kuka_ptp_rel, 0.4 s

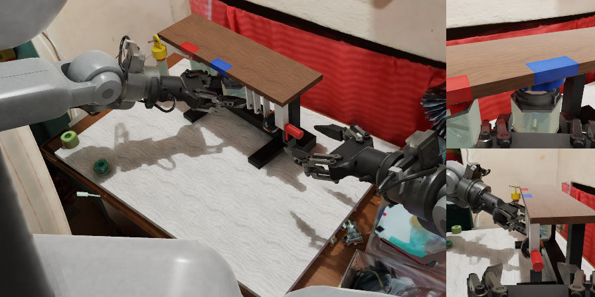R joints 24 -9 -81 121 72 7 -19, 462 -200 168, 67 70 -26, 72 -69 0, 72. L joints 153 56 -102 -77 -81 4 21, 638 -69 130, 37 -84 -39, -91 -41 1, 60. Camera -123 -199 736, 69 16 -70, 12 -99 -12

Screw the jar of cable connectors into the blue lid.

R: GRIP(72.7)
L: PTP_REL {A1 -0.36, A2 -0.02, A3 -0.02, A4 0.31, A5 0.34, A6 -0.29, A7 1.33}
L: GRIP(52.2)
